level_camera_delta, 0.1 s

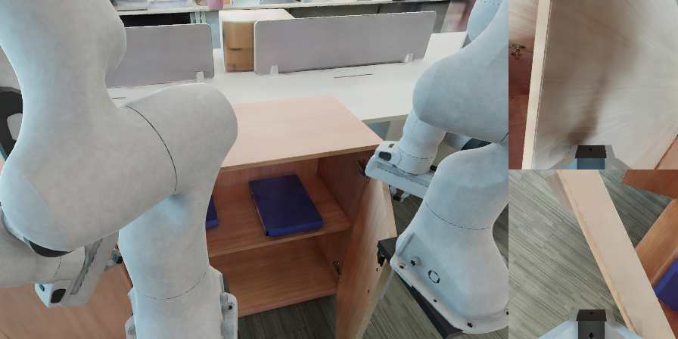R 394 569 644, -2 100 0, -78 -2 62, 0. L -309 582 449, 47 69 55, -42 72 -55, 0. Camera 941, 0 59 80, 100 0 0

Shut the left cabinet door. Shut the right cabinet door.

R411499508501468498500 L574486563504485500500
